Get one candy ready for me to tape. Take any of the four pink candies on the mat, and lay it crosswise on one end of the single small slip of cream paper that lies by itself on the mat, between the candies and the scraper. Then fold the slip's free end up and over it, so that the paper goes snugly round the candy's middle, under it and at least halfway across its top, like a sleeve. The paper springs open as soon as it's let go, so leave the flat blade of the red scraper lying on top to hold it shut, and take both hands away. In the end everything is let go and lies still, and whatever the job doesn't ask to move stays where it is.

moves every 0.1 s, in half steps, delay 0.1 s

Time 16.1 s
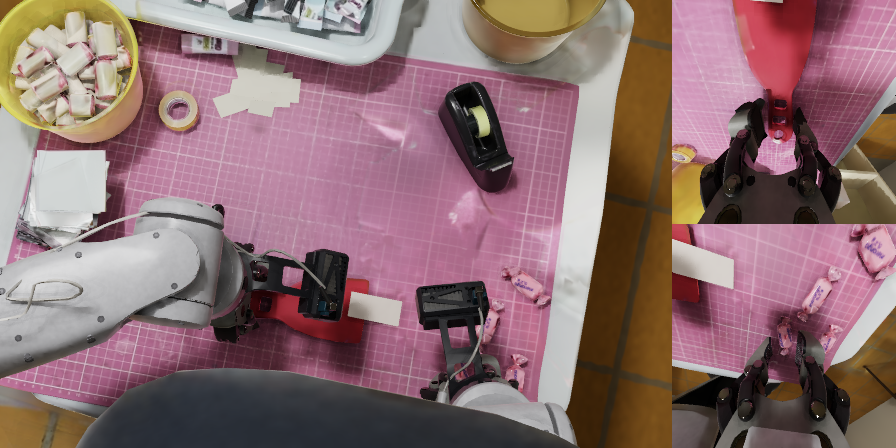C580 R534761253497597525599500510033e591687184 L478760274517598498487500401036e395678246

R502506500500500500480
R502504500500500500480
R502502500500500500487
R502502500500500500495
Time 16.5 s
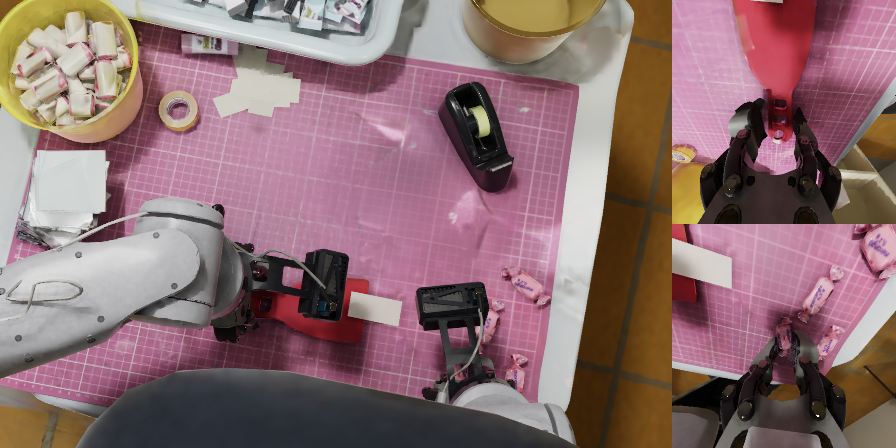C580 R534762253497597526599500510017e590687183 L478760274517598498487500401036e395678246

R502502500498500498495
R502502500498500498495
R500502500500500500505
hold
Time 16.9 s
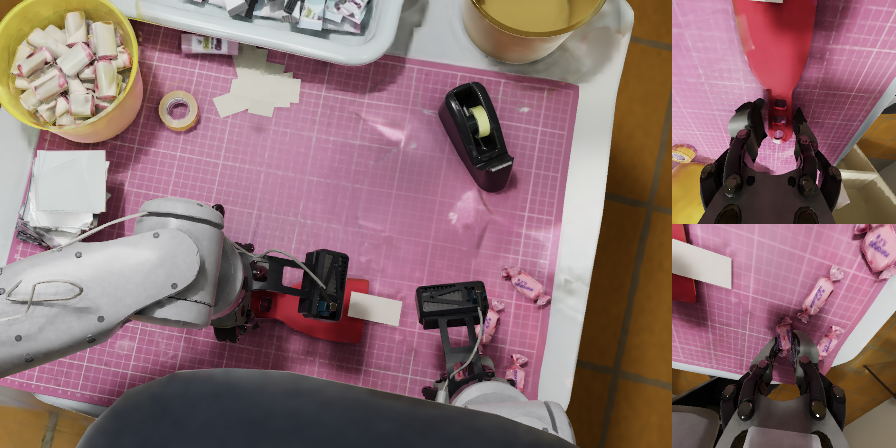C580 R534762253497597525599500510017e590687183 L478760274517598498487500401036e395678246

R500490498
R498478500498502502500
R493468509501502504500e495502495
R490466516501504506500e493504495
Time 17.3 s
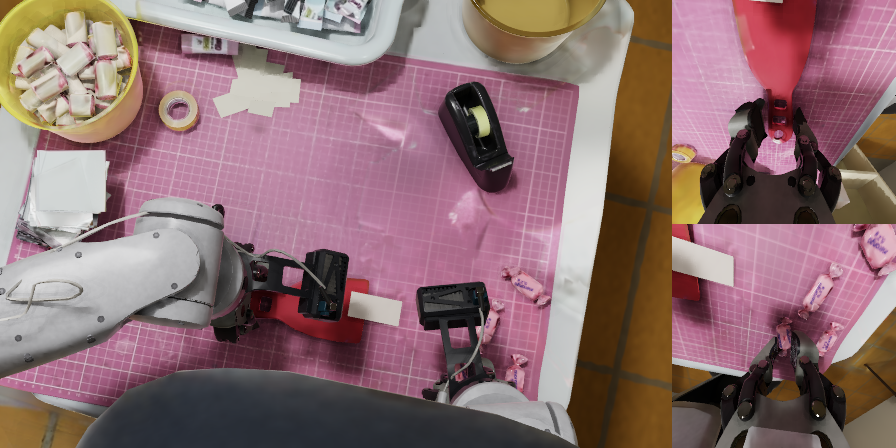C580 R534760253497597524600501510017e590687183 L478760274517598498487500401036e395678246

R477478522500510514500
R468490531501514522500
R458500545502520528500
R449502552501524534500
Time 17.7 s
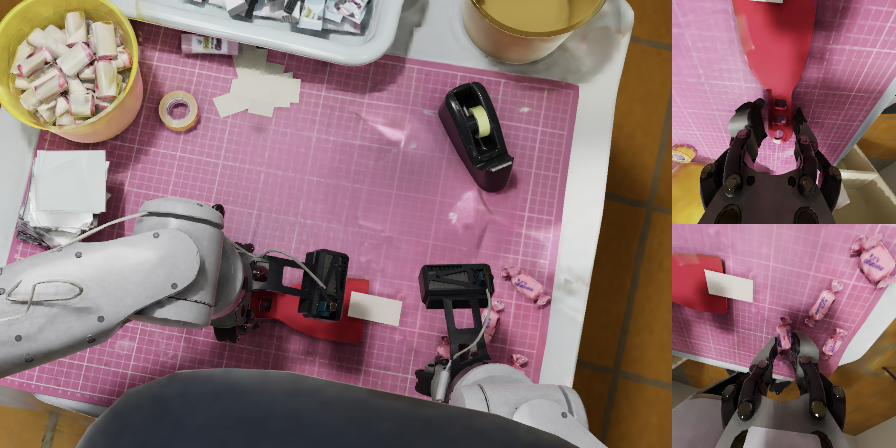C580 R529757258487596525599513502017e587689183 L478760274517598498487500401036e395678246

R446502557502524538500
R448502557503524536500e433530488
R460502543504520526500e442524489
R466500527503514520500
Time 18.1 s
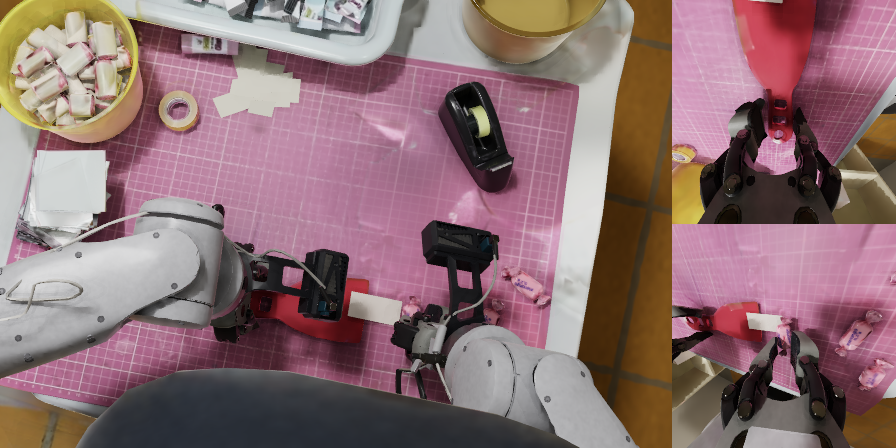C580 R519757268469590530592536487017e577694182 L478760274517598498487500401036e395678246

R484500515502506512500
R495498507
hold
hold
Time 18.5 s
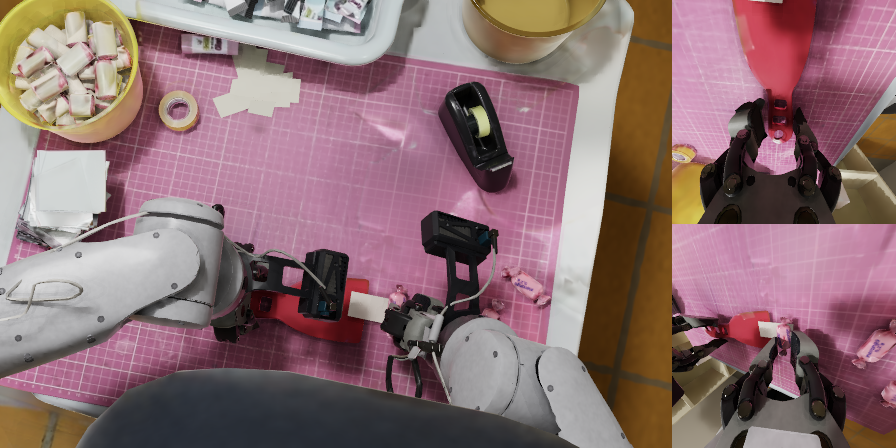C580 R516758271464588532589542483017e573696181 L478760274517598498487500401036e395678246

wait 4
R498502500
R498504500
R496510501
R494514501
R494512499
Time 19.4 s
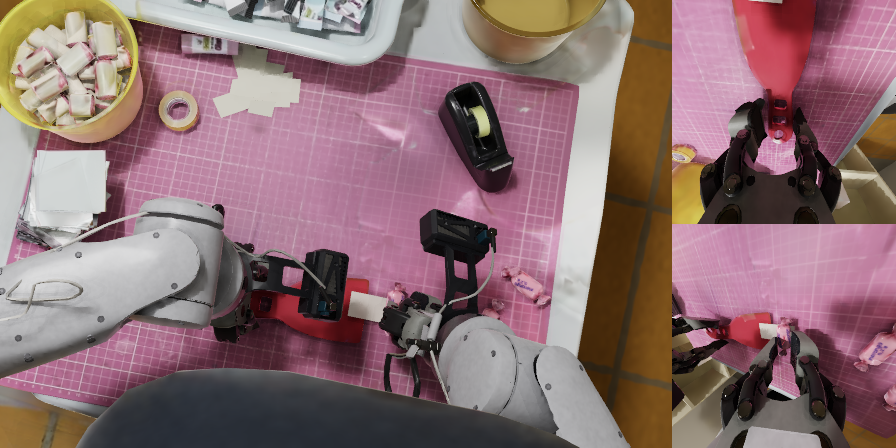C580 R515758271464587533589543483017e572696181 L478760274517598498487500401036e395678246

R496510499
R498504500500500498514
R498502498500500498506
R496498501501500504506
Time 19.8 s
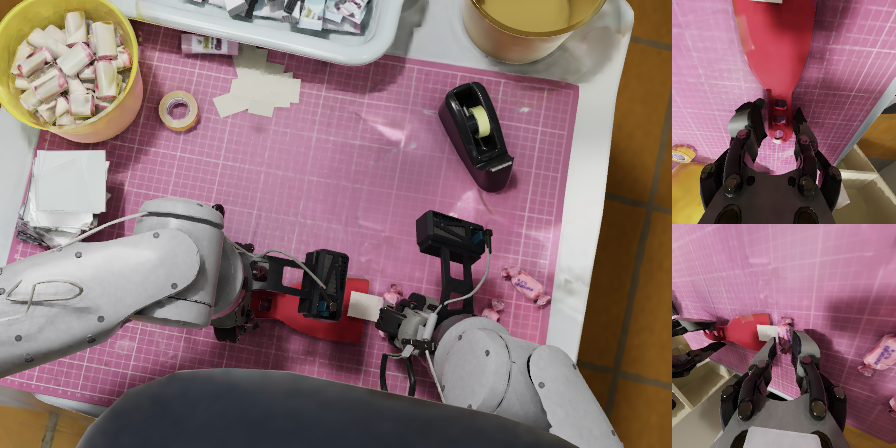C580 R515760271465588533589542483023e571696181 L478760274517598498487500401036e395678246

R494496501502500510500
R494494501502500516509
R494494499503500520508
R498496498503502520513
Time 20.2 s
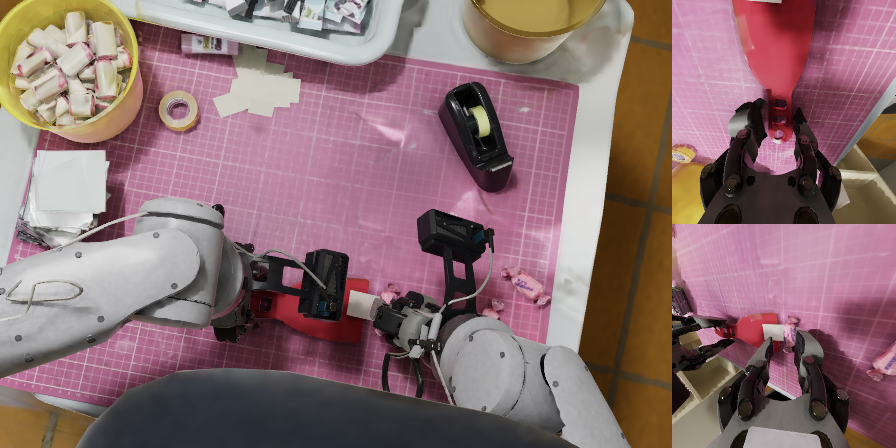C580 R512758272456583534585551484031e571696179 L478760274517598498487500401036e395678246

R500498498503502522509
R500498498504500524515
R502498498503500522511
R504498497502502516511
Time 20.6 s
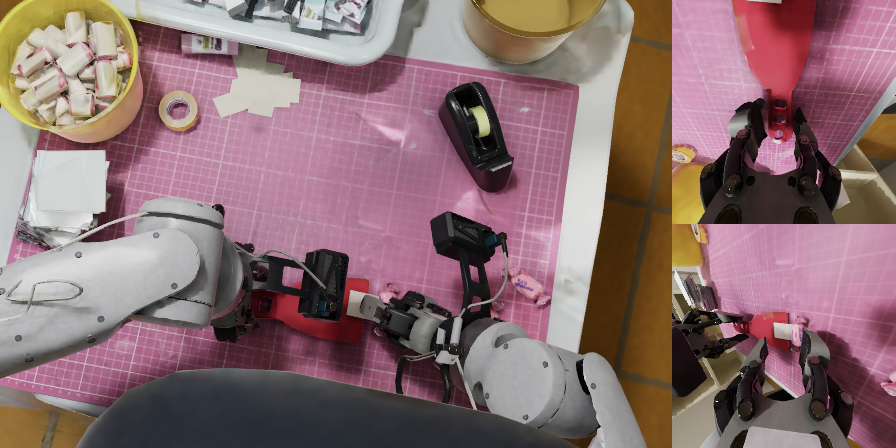C580 R511756272442573537574565487047e571696176 L478760274517598498487500401036e395678246

R503500495500502512506
R501502496499500506500
R504504497
hold
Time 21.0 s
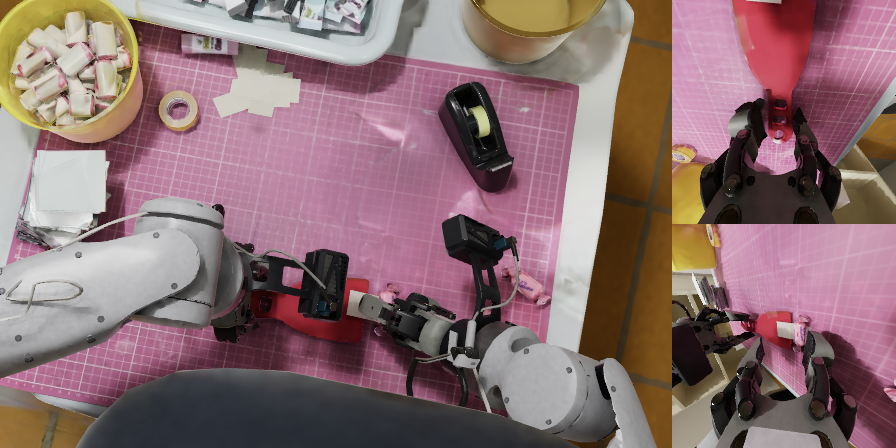C580 R511755272438568538569571487055e571695175 L478760274517598498487500401036e395678246

hold
hold
hold
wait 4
L499494506501502504490
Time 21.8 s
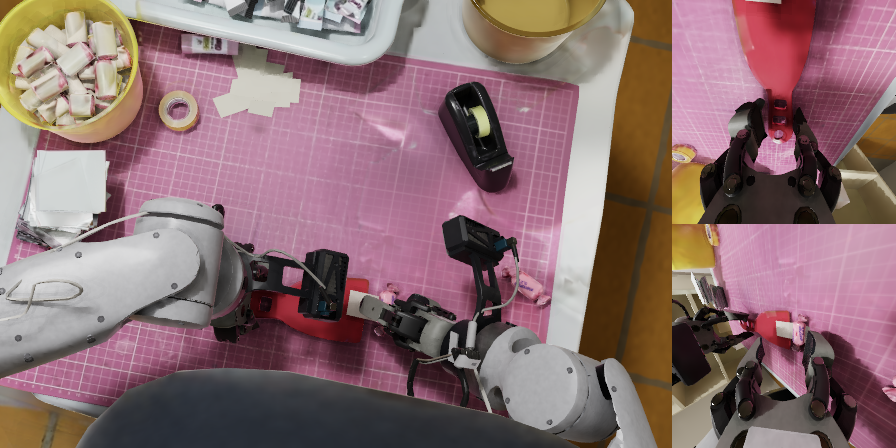C580 R511755272438569537569571486055e571695175 L478760274517598498487500401036e396678247

L496488511501506508490
L500482512501508508490
L500480510501508508490
L503480508
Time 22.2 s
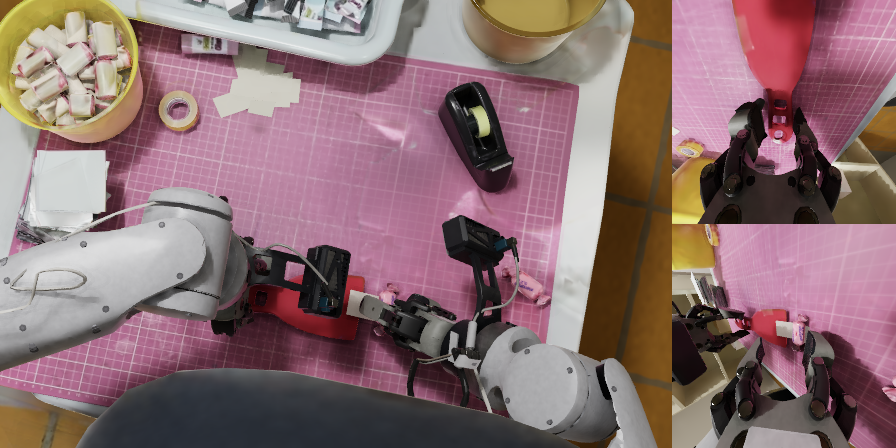C580 R511755272438569537569571486055e571695175 L477757276512599498484500401036e397677249

L507480503502502498490e495484519
L508484499499500496490e491482518
L506486501499500496490
L510492500499500494490
